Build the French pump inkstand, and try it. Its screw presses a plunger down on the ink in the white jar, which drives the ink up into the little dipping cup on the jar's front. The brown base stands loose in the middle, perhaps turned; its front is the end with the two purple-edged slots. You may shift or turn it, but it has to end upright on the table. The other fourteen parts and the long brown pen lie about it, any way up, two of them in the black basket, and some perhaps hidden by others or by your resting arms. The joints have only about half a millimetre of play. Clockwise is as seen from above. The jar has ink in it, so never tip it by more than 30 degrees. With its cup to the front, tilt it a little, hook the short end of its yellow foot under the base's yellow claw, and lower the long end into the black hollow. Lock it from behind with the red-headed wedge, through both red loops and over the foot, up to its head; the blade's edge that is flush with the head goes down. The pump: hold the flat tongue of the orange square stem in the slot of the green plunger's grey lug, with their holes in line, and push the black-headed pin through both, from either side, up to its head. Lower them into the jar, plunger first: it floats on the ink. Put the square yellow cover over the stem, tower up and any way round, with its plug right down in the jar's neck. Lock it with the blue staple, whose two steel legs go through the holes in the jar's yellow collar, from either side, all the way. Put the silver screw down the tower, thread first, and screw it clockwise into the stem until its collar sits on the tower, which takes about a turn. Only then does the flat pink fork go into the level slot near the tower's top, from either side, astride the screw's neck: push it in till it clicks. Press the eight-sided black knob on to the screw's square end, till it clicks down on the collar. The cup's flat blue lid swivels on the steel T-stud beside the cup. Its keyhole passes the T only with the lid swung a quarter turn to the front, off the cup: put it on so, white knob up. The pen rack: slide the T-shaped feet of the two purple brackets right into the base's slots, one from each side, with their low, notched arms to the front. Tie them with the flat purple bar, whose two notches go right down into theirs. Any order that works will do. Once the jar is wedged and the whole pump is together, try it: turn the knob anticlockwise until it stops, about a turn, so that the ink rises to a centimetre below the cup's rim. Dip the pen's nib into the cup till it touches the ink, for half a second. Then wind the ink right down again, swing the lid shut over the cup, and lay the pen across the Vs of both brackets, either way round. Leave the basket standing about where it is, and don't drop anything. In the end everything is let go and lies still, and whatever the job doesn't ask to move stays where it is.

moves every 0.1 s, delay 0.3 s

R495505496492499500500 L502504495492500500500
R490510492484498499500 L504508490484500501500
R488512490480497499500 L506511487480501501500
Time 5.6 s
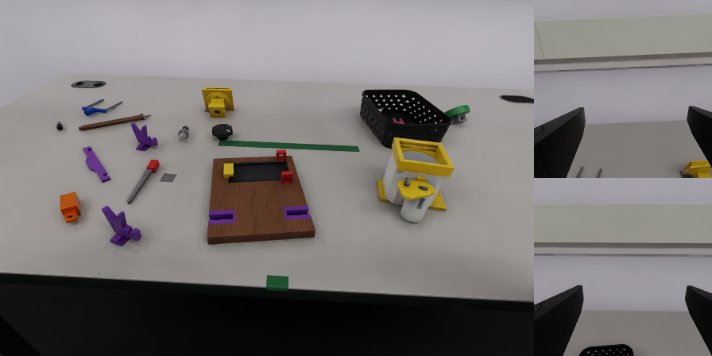C536 R585492375504501600600499496080 L426496377508506599600503492080

R488515489479497499500 L506512486480501501500
R488512490480497499500 L506510487481501500500
R487512489480497499500 L506511487480501501500
R488513489480497499500 L506511486480501501500
R488513489480497499500 L506511486480500501500
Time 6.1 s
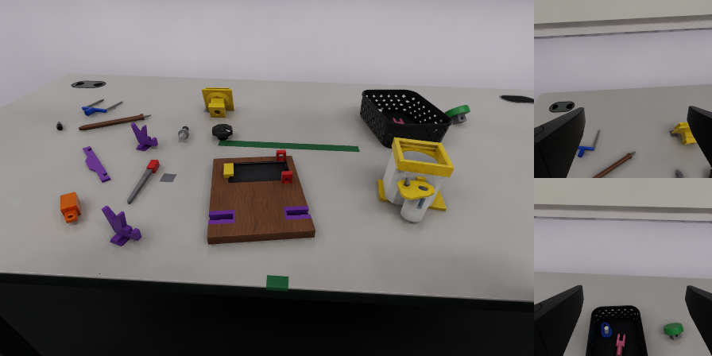C536 R580496371500528596600497501080 L428500372509533594599502490080

R488513489480497499500 L506511487480500501500
R488513489480497499500 L505511487481500500500
R489512490481497499500 L504510487482501500500
R490511490483498499500 L505509488484501500500
R492509492487498499500 L504506491488500501500
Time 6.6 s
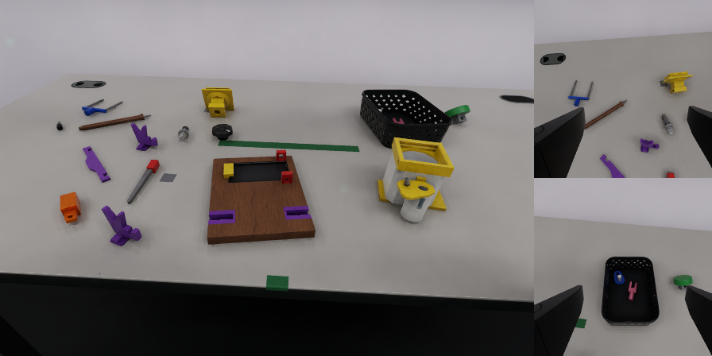C536 R574501366496556583600497507080 L431503365509560580599501488080

R496505496493499500500 L502505495493500500500
R497504497495499500500 L501504496494500500500
R496504497494499500500 L501503496494500500500
R495504496493499500500 L502503496494500500500
R496504496493499499500 L502503496494500500500
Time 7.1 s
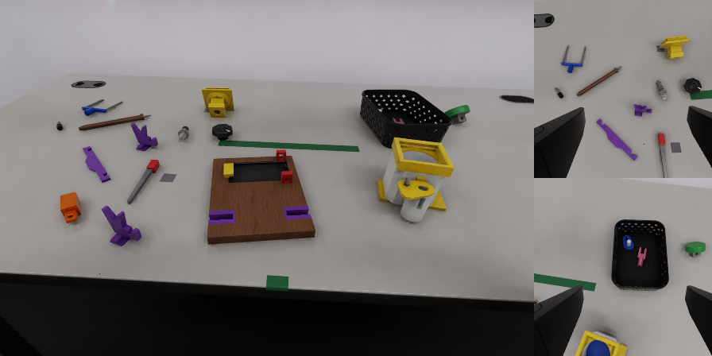C536 R570505362495575566599498510080 L433507360508577564599500487080

R496504496494499499500 L502504496494500500500
R496504496494499500500 L502504495494500500500
R498504497495499500500 L501503496495500500500
R499502499 L501501498
hold
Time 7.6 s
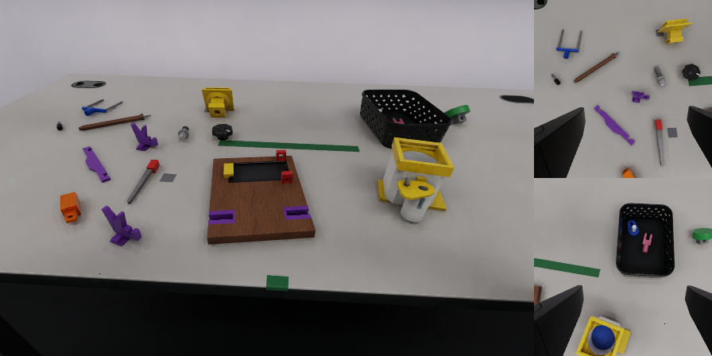C536 R568507360494581558599499512080 L433508357508583555599499487080

hold
hold
hold
hold
R490509500500493501460 L504513497497500500460
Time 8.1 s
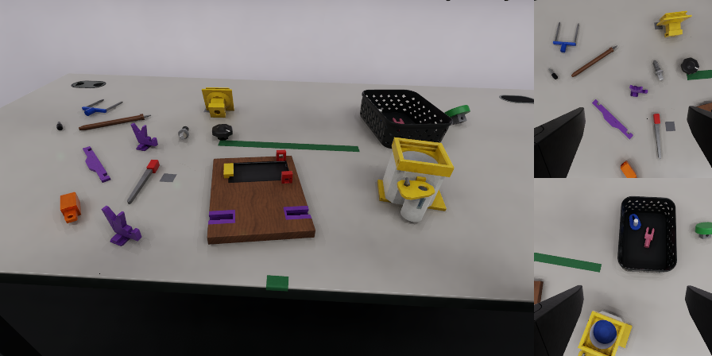C536 R568507359494583555599499513080 L434508357508585552599499487080

R481518501501485501460 L508525493494499500460
R475524500501480500460 L511533490492499501460
R474524501501479500476 L512533490492499501478
R474524501501479500488 L512533489492499500490
R474524500501479500500 L512533489492499500500
R474525500501480501500 L512533490492500500500
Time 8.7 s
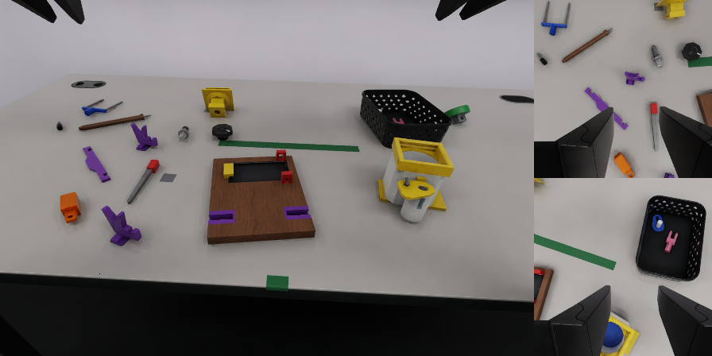C536 R560514360482583553595500532034 L437517354507589546599498488033

R475525500501480501500 L512533490492499501500
R475525500501480500500 L512534489491499501500
R474524500501479500500 L512533489491499500500
R474524500501479500500 L512533490492499500500
R474524500501479500500 L512534489492499500500
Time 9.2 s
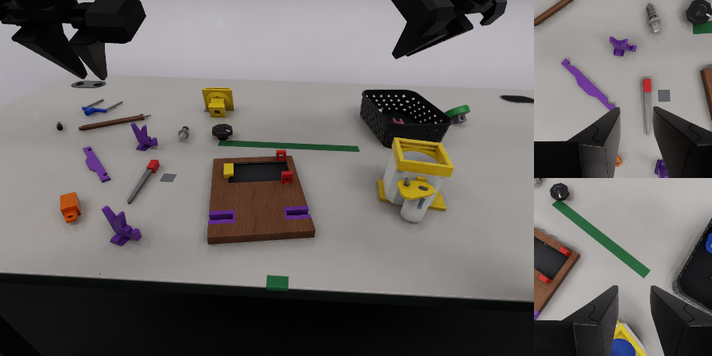C536 R548527360463582544577501563027 L443533348505594533599498489027

R475524500501480500500 L511534490492499501500
R475524500501480501500 L511534491491500501500
R474522500501479501500 L508534496495500500500
R474522500501479501500 L506534500
R474523500501480500500 L502521500
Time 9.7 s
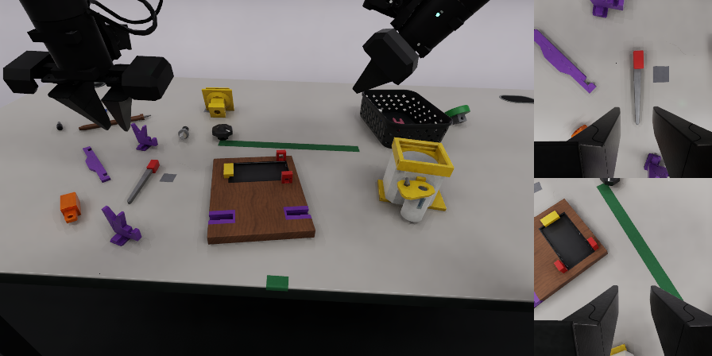C536 R535539361449581529550500586027 L448550343503598519600498491027

R475523500501480500500 L500506500
R485515500501488500500
R486512500501489501500
R486514500500489501500
R485514500501488501500
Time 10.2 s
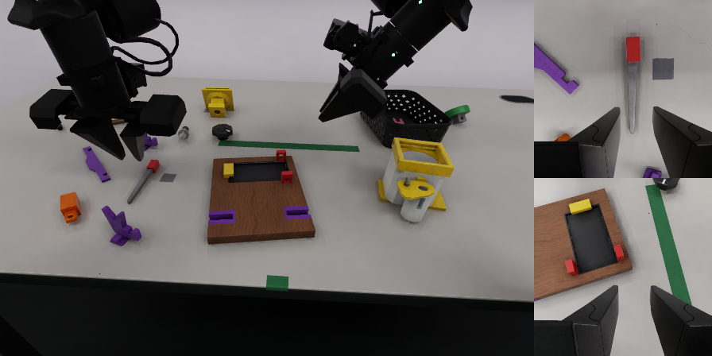C536 R523550361441580511518500598027 L450560342504599516600498491027

R491508500501492500500
R493507500500494500500
R492506500500494500500
R492507500500494500500
R494505500501495500500
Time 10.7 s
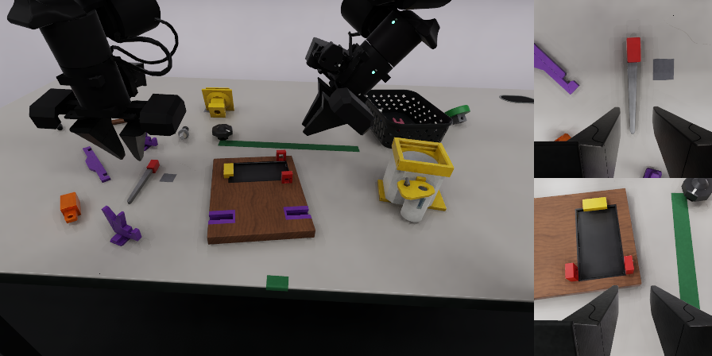C536 R517556361439579502502499600027 L450560342504599516600498491027

R495504500501496500500
R495504500500496500500
R495505500500496500500
R495504500500496500500
R497503501
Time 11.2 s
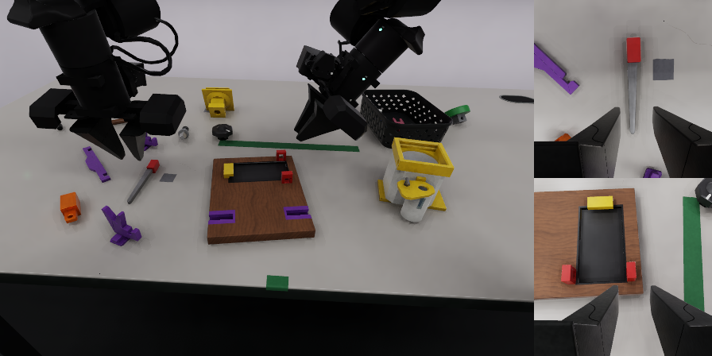C536 R514559361439579497493499600027 L450560342504599516600498491027

hold
hold
hold
hold
hold
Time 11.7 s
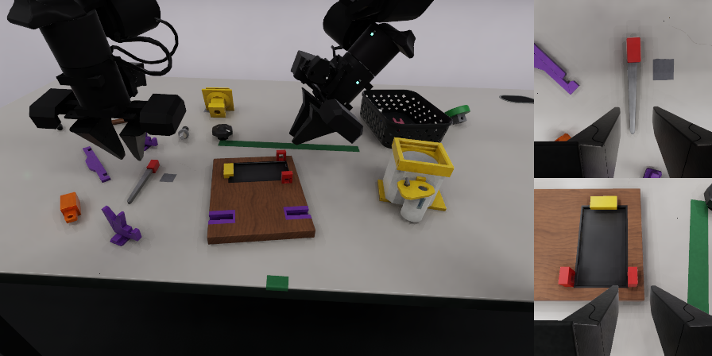C536 R513561361439579494489499599027 L450560342504599516600498491027

R495507500
R491512499
R490514498500499501500
R493511498
R495510499
R495507499
R496506499
R497505499
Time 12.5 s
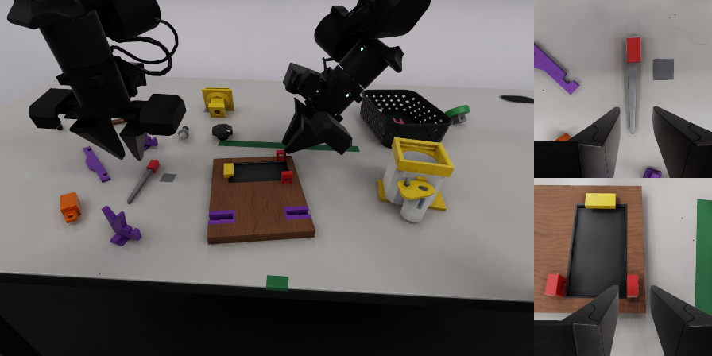C536 R509565361438579494488499599027 L450560342504599516600498491027

R497505499
R496505499
R496505499
R498503500
hold
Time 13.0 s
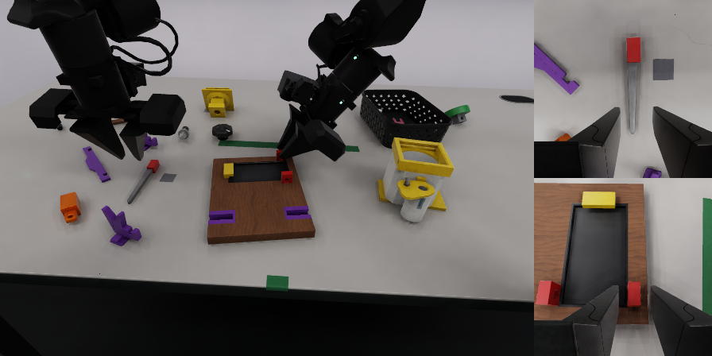C536 R508568361438578494488499599027 L450560342504599516600498491027

hold
R499500500500500500474
R500501500500500500474
R500501500500500500485
R500500500500500500493
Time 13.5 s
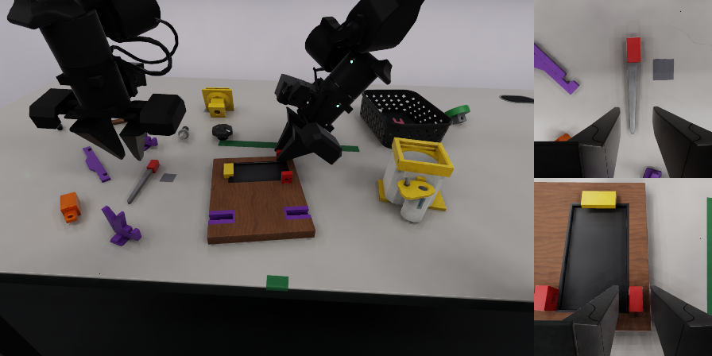C536 R507569361438578494488499599021 L450560342504599516600498491027

R500500499500500500492
R500500500500500500492
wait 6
R502500497500504500492
R504501495500508500492
R505501493500510500492
R505501494500510500492
R506501494499510500492
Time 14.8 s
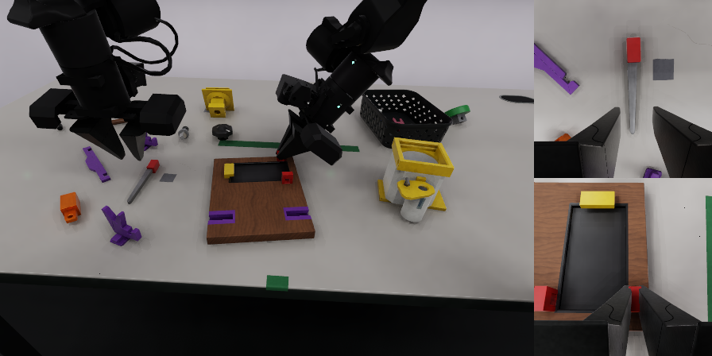C536 R507569360438578496492499600009 L450560342504599516600498491027

R506501494499510500492
R506501494499510500492
R506502493499510500492
R505501493500510500492
R505501494500510500492
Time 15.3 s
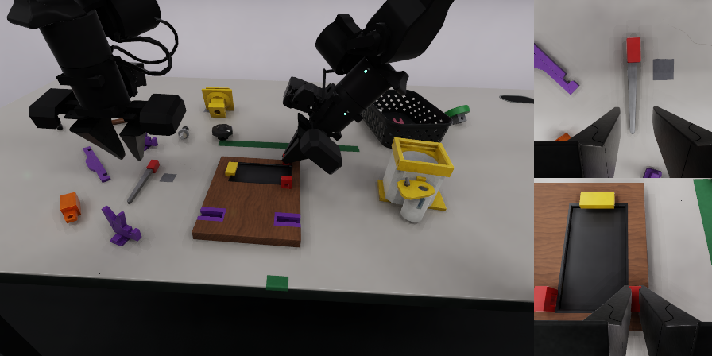C536 R510569357438578506509499600009 L450560342504599516600498491027

R506501494500510500492
R506501494499510500492
R506501494499510500492
R506501494499510500492
R506502493500510500492
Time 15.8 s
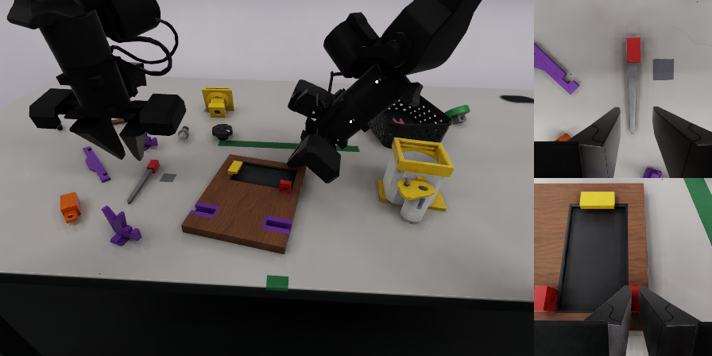C536 R512569354440578517526499597009 L450560342504599516600498491027

R506501493500510500492
R506501494500511500493
R506501494499510500492
R506502494499509500492
R505501495500508500492
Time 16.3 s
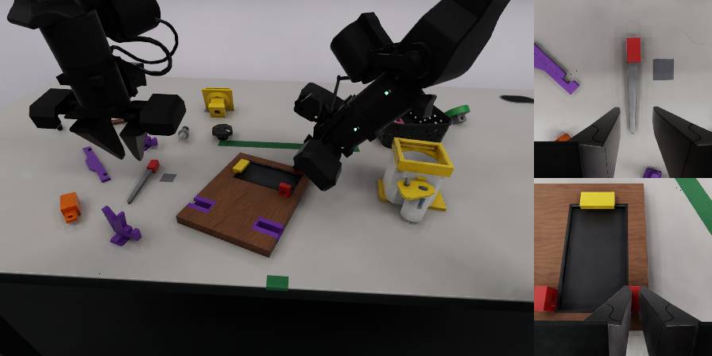C536 R515569351444578527542499591009 L450560342504599516600498491027

R505501495500507500492
R505501495499507500492
R505501495499507500492
R504501496499507500492
R503501497500504500493
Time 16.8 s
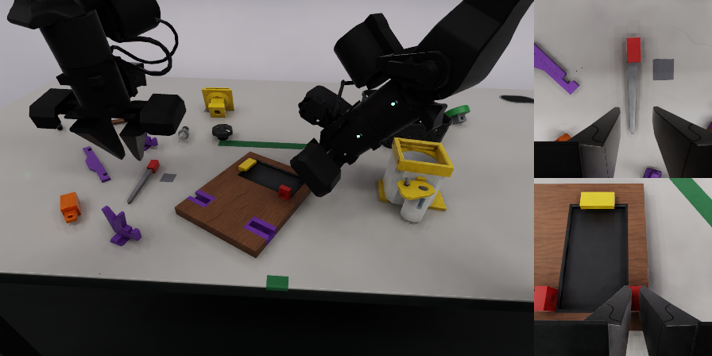C536 R517569348448578535555499584009 L450560342504599516600498491027

R502501499
hold
hold
hold
hold
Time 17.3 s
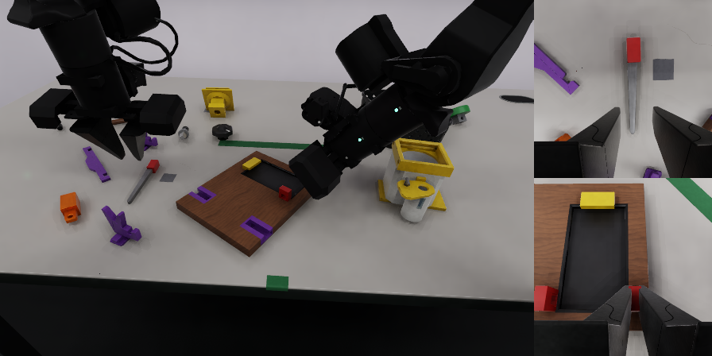C536 R518569347450578538561500579009 L450560342504599516600498491027

R501501499500500500517
R501501499500500500517
R500501499499500500515
hold
hold
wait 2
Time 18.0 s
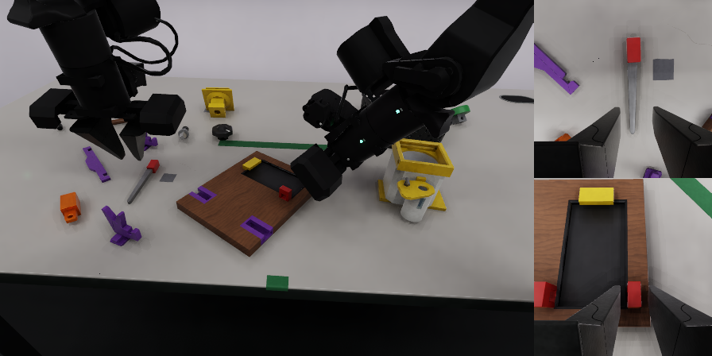C536 R518570347451578538561500579025 L450560342504599516600498491027

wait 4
R507489495
R514479490
R517468489500499498540
R515462492500498497540
R516453495500497495540
R517447497500497494525
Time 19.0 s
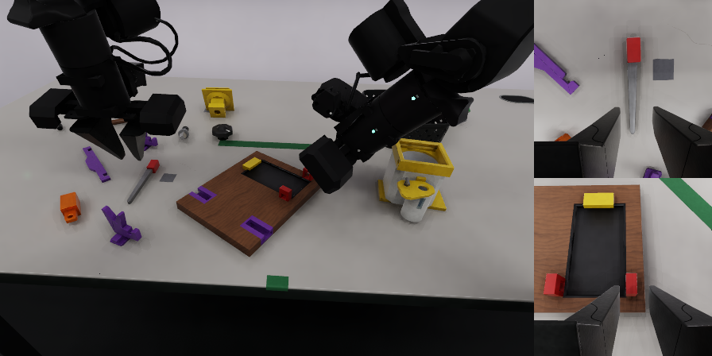C536 R521565346451578538561500579025 L450560342504599516600498491027

R520448497500495491513
R524453498499494490500
R528467498498492489500
R530478498498492489500
R532490497496490489500
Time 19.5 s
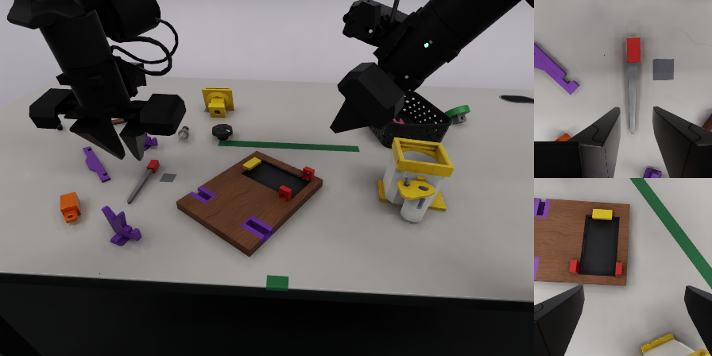C536 R530540343457584534556494583079 L450560342504599516600498491027

R535496497495489489500
R535504497494489491500
R533509498494489492500
R519507499496493496500
R514510499497495497500
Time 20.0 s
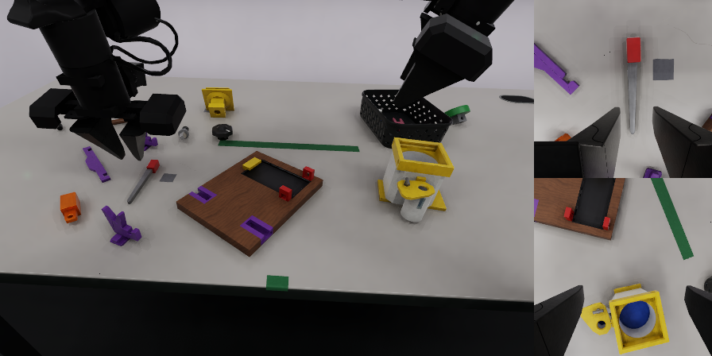C536 R546532342469593522539492592079 L450560342504599516600498491027

R513514499497495498500
R515516499497495498500
R509510499498497499500
R506508500499498499500
R505508500499498499500
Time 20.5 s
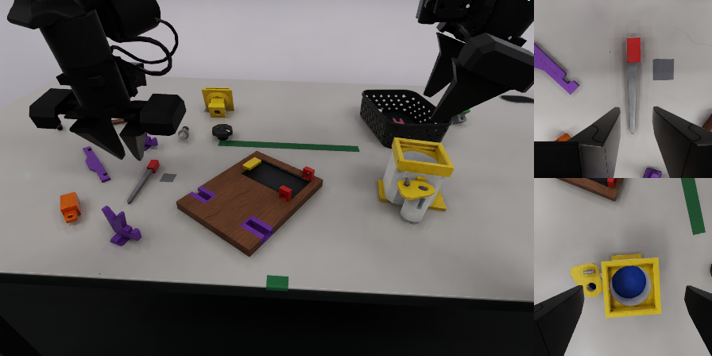C536 R556537341473596511528496596079 L450560342504599516600498491027

R505509499
R504507499499498500500
R504506500
R504505500499499500500
R503505499499499500500
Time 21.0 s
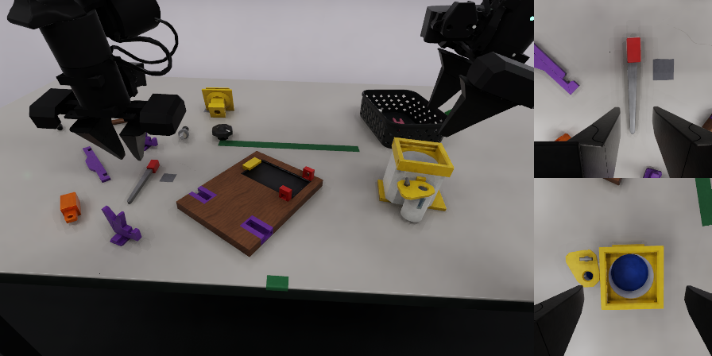C536 R559541341474596508524498597079 L450560342504599516600498491027

R503506499499499499500
R502504500
R502502500
hold
hold
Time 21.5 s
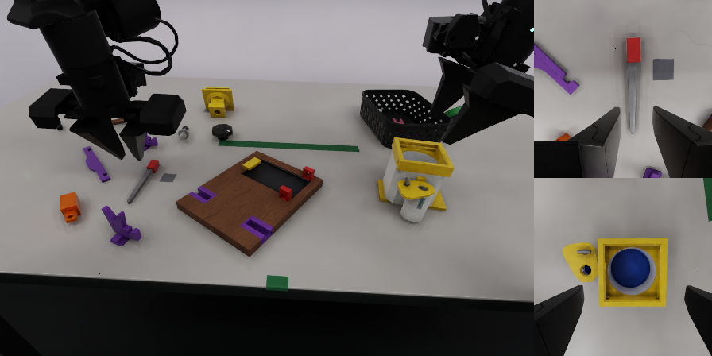C536 R561544341474596506522500597079 L450560342504599516600498491027

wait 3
R497511501
R494519502
R495519502
R496515502
R497513501
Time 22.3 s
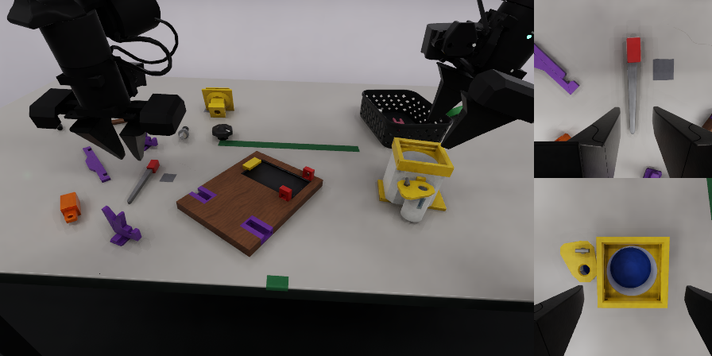C536 R561547341474596506522500598079 L450560342504599516600498491027

R497512500
R497509501
R498506500
R499505500
R499505500
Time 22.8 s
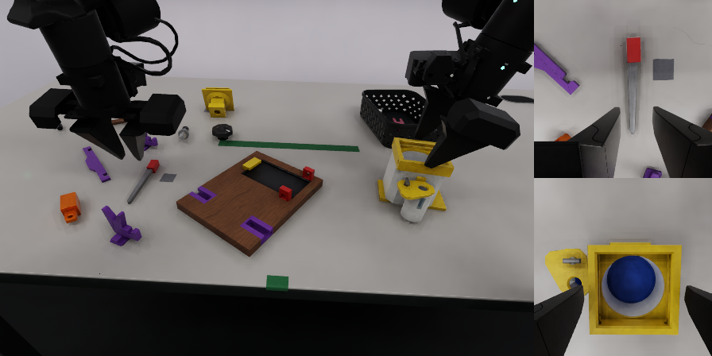C536 R559554342474596506522500598079 L450560342504599516600498491027

R498506501
R498506501
R499505500
R499502500
hold
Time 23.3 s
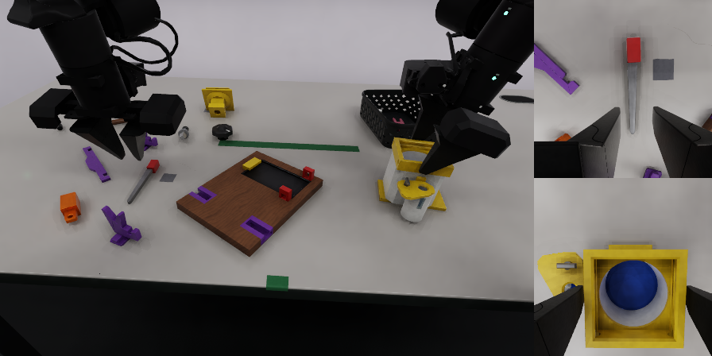C536 R558556342474596506522500598079 L450560342504599516600498491027

R500500501500500501473
R500500501500499501473
R500500500500500500482
R500500500500500500483
R500500500500500500483
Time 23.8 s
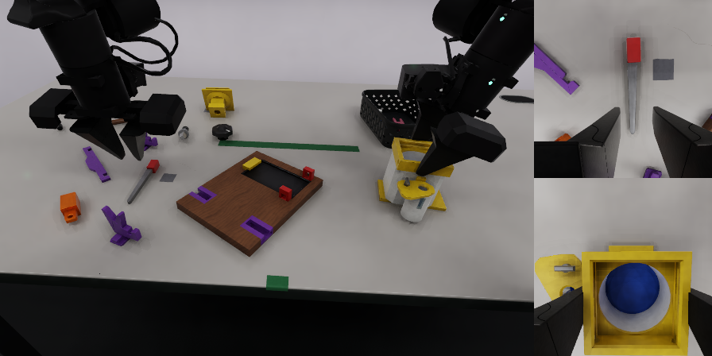C536 R558558342474596506522500598071 L450560342504599516600498491027

R500500500500500500483
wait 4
R500486500 L490492500499500501500
R499472500 L480485499
R489467502500502500490 L474480500
R479472502500505500490 L474481499
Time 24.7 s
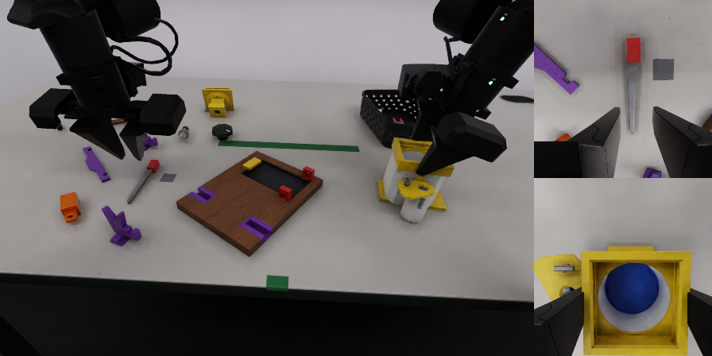C536 R558557342474596506522500598070 L450559342504599516600498492027

R472477503500507499490 L485488499
R469481503500507499490 L496496500
R467485503500507499490
R467487504499508500490
R466489504499508499490
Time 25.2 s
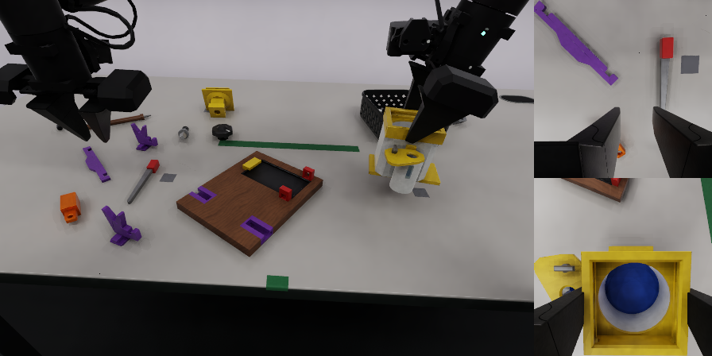C536 R549544343476597507528500596070 L440552342503599515600498491027

R466491504500508499490
R465494504500508499490
R465496504499508500490
R465499504499508499490
R465501504499508499490
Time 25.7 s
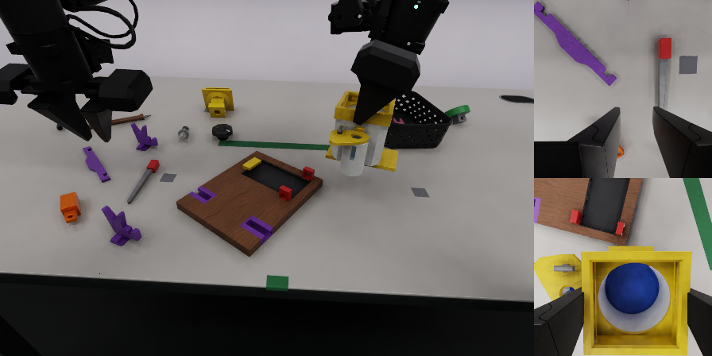C536 R532540344479597509540500592070 L440552342503599515600498491027

R465503504500508499490
R467504504500508500490
R479502502500505500490
R483503503500504500490
R483504503500504499490
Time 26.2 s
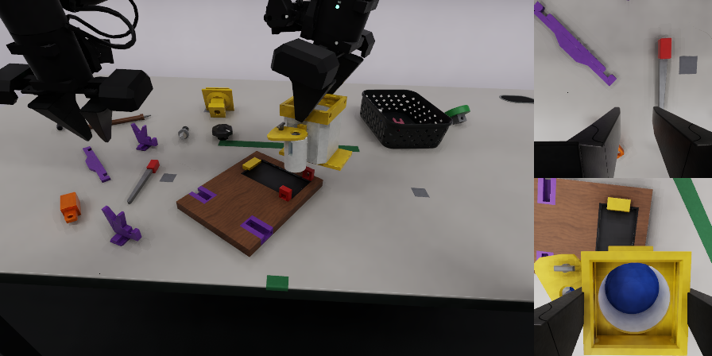C536 R517541346483598510551500586070 L440552342503599515600498491027

R482505502500504499490
R487503502500504500490
R492505502
R495506501
R497506501
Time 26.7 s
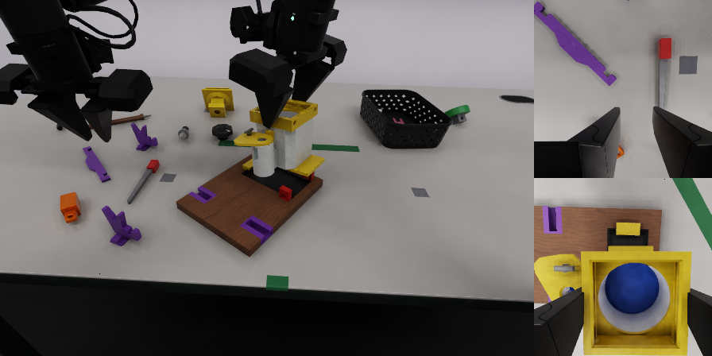C536 R506544347485598511559500581070 L440552342503599515600498491027

R497505501
R497504501
R497504500
R498504501
R499503501
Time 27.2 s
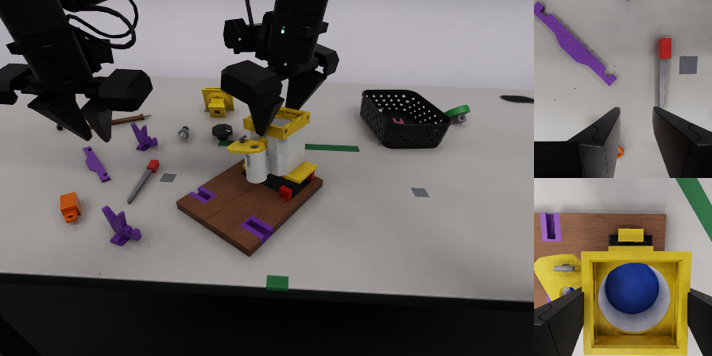C536 R504548347485598511560500580070 L440552342503599515600498491027

hold
hold
hold
hold
hold
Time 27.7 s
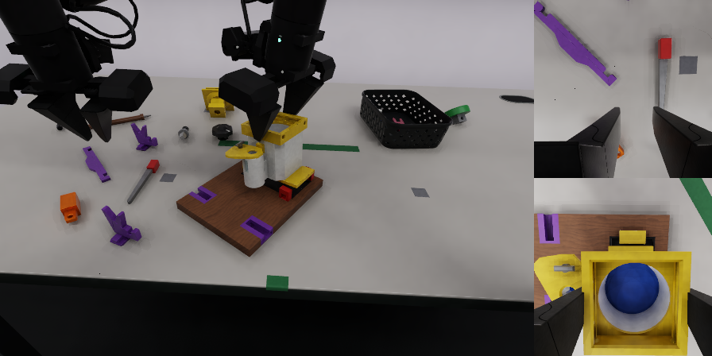C536 R504549348485598511560500580070 L440552342503599515600498491027

hold
R499501500
R501504501500501500490
R501504501
R500506500
R500506500
R500505500
R501503500
hold
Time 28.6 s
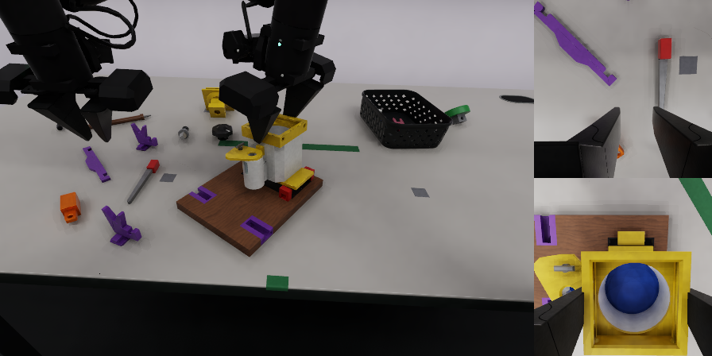C536 R504551348485598511560500580070 L440552342503599515600498491027

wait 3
R500501499
R500503499
R500504500
R500505501
R499504501
R499502501
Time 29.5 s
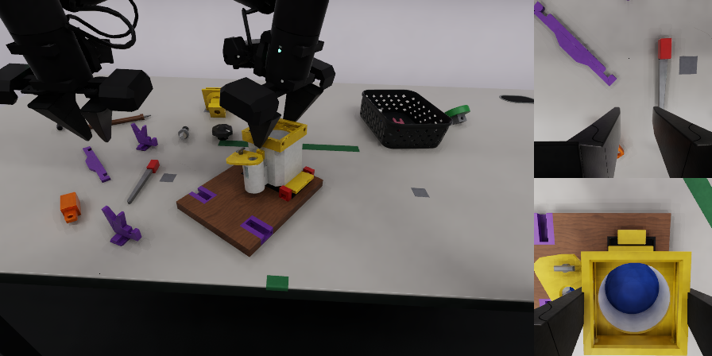C536 R504553348485598511560500580070 L440552342503599515600498491027

R497501501
R496500503
R495499504
R496499503
R499500501501501501490
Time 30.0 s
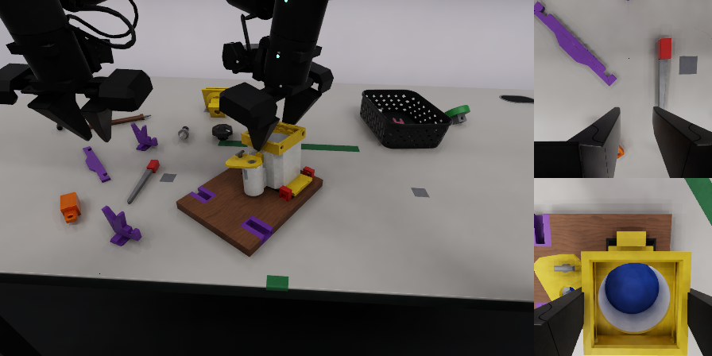C536 R503554348485598511560500580070 L440552342503599515600498491027

R500501500503501502490
R501503499503500503490
R501503499503500503490
R502502499502500503490
R502503499502500503490
